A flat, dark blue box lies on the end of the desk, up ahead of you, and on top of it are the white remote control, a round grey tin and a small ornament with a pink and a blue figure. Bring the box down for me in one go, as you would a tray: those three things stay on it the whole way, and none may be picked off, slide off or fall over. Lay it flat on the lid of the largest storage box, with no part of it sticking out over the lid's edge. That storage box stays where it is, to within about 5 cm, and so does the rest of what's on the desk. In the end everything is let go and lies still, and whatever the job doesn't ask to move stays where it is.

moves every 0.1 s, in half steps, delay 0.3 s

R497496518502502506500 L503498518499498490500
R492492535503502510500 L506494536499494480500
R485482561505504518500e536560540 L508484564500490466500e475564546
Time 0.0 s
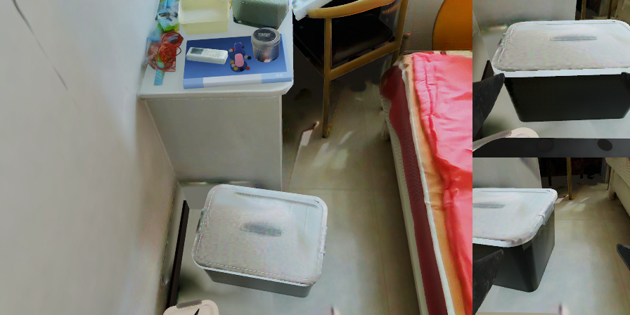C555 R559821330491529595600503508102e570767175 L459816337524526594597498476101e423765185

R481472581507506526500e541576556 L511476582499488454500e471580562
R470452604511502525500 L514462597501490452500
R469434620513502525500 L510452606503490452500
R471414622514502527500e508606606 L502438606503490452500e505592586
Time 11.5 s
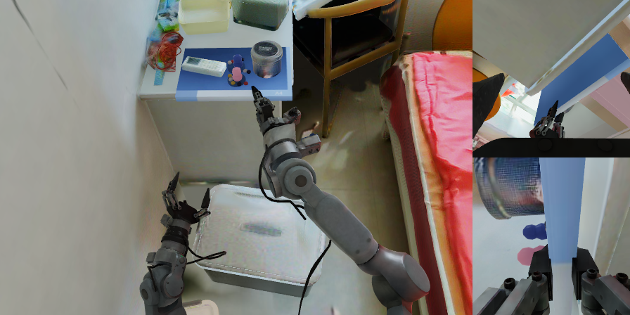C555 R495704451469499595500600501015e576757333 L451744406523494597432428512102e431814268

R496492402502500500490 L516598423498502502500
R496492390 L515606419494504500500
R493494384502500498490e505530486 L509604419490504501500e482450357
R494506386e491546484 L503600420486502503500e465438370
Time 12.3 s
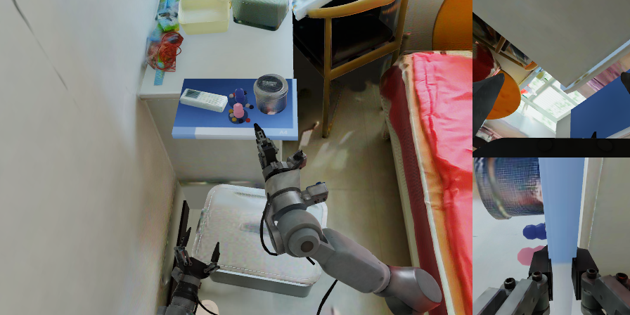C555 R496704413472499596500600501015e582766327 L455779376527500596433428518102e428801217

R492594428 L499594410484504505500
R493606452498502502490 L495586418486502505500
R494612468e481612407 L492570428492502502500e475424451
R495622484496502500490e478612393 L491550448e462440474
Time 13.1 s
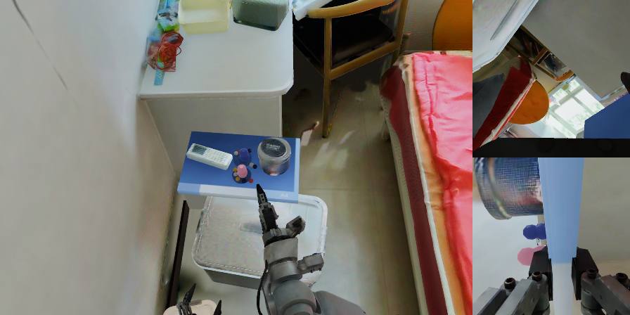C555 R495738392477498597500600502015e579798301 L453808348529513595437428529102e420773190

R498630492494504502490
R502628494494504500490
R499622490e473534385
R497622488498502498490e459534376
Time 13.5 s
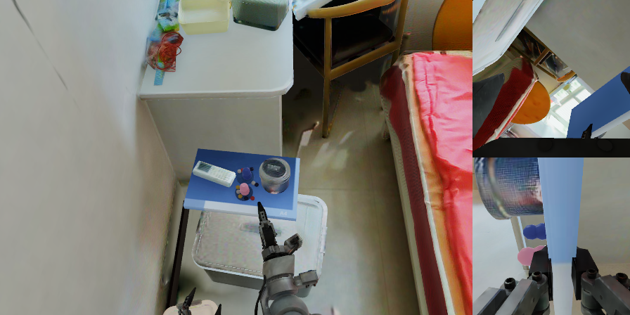C555 R495761391479497598500600503015e576810279 L453809347529513595437428529102e418771190

R501628488494504502490
R501626490 Le486494503
R497620488e476508427 Le486494503
R499620490e468506430
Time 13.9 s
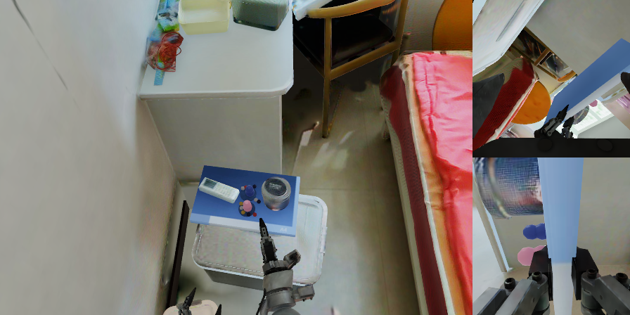C555 R495783390481498598500600502015e573815260 L453809347529514595437428530102e417771190

R499624490
R499620490
R495612490
R495600490
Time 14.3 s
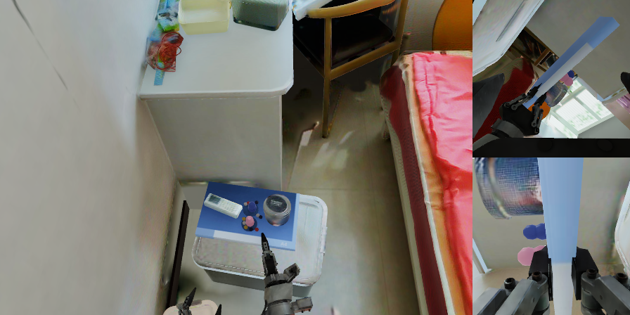C555 R495803389481498598500600502015e570816249 L453809347529514595437428530102e416771190

R496590492
R494574492496502498490
R494562492494500498490
R494544494494500500490
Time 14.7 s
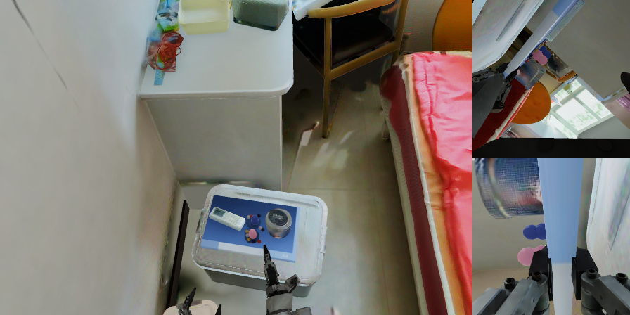C555 R496824388481498598500600502015e568816246 L453809347529514595437428530102e416771190

R496534496492500498490
R494520494494498500490
R492512494496498500490
R494506496e508500508
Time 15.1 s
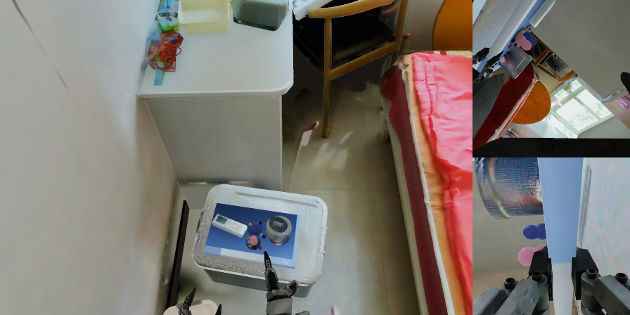C555 R496836388482504598502600497015e565816245 L453809347529514595437428530102e416771190

R494502496e508500508
R492496496
R490494495
R492496496
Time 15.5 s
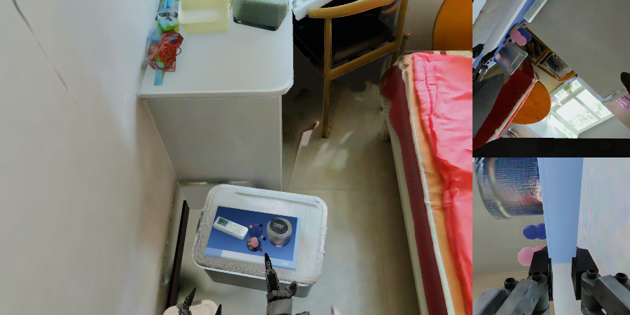C555 R496839388482506598502600494015e566816246 L453809347529514595437428530102e416771190

R492496496
R492496496
R492496496
R494502496492498498490
R496510498484500497490
R498504502480500497529
R500512502474500495529
R500512502470500496522
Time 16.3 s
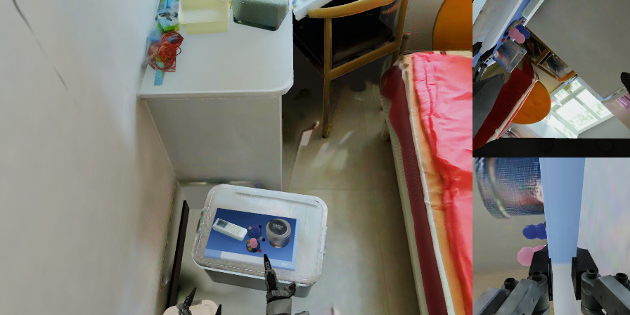C555 R495839388482511598503599489015e567816247 L453809347529514595437428530102e416771190

R496510506470500496506
R498512494476498495500
R499510482482498497500
R501512454488496499500
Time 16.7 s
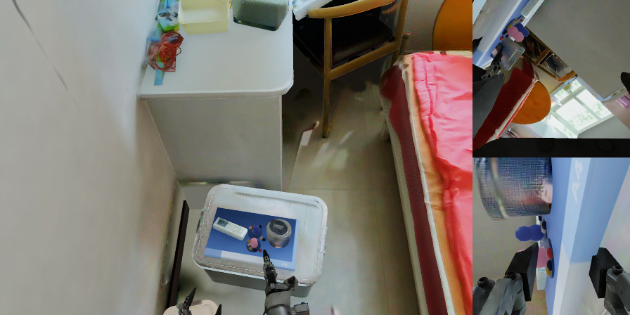C555 R495841389483529594506596472042e569816250 L453809347529514595437428530102e416771190

R502508432496492498500e521494441
R501516446496494498500e509496447
R503510454494494500500
R506496456496492500500
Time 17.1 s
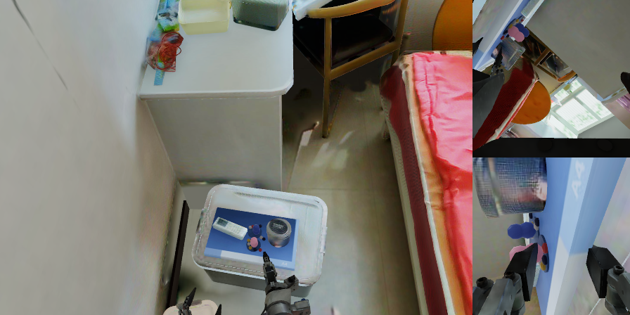C555 R495840383481537591509593464042e572815250 L453809347529514595437428530102e416771190

R506506462496496500500
R500482470
R498448470
R497462478e493500482
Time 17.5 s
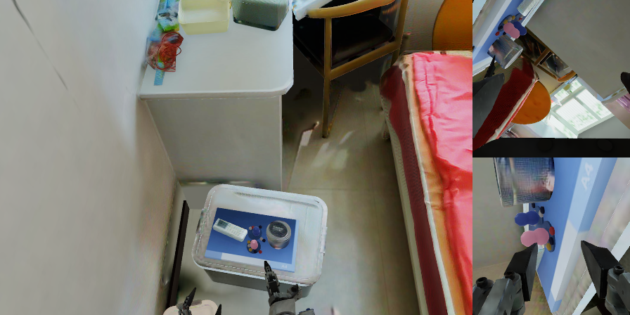C555 R496838376477537590510593464043e575814244 L453809347529514595437428530102e416771190

R497496488e489500481
R501524488492500498500
R501522490494500498500
R499518490
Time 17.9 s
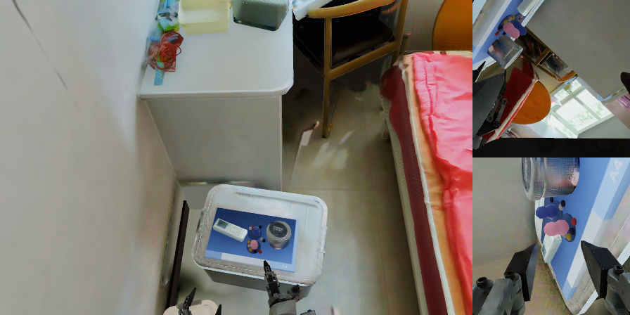C555 R496829374477537590510593465043e575814242 L453809347529514595437428530102e416771190

R499520490
R499520490
R499520490
R499522490
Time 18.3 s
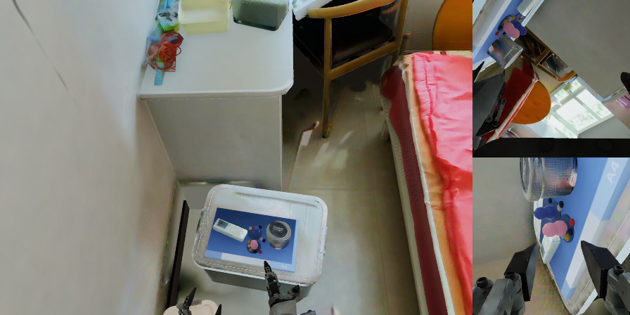C555 R496829374477537590510593465043e575814241 L453809347529514595437428530102e416771190

R499522490
R499520490
R499520490
R499522490
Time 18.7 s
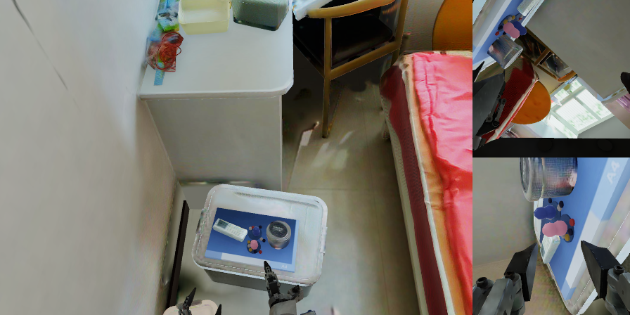C555 R496829374477537590510593465043e575814241 L453809347529514595437428530102e416771190

R499522490
R499520490
R499520490
R499522490
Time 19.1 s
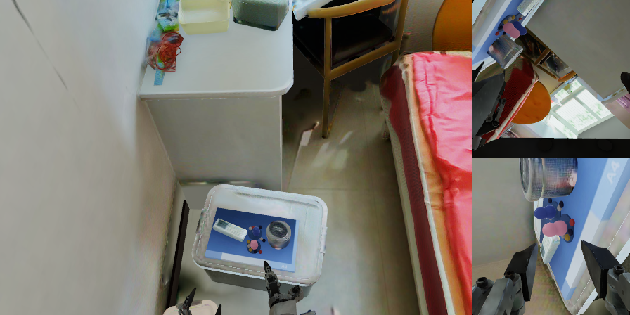C555 R496829374477537590510593465043e575814241 L453809347529514595437428530102e416771190

R499522490
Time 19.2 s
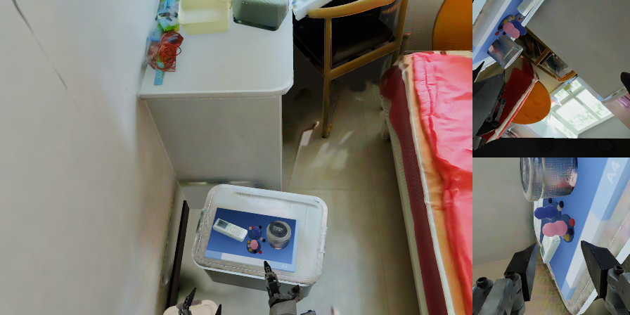C555 R496829374477537590510593465043e575814241 L453809347529514595437428530102e416771190

done
